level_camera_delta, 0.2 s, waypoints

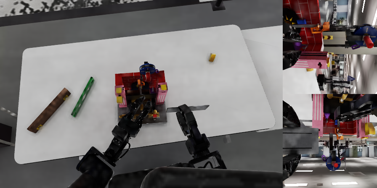R 146 707 206, -33 8 94, -3 -100 8, 57. L 17 796 273, 51 1 86, 86 0 -51, 17. Camera 925, 0 93 36, 100 0 0

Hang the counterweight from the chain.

R500500500500500500460 L502499506500500500499
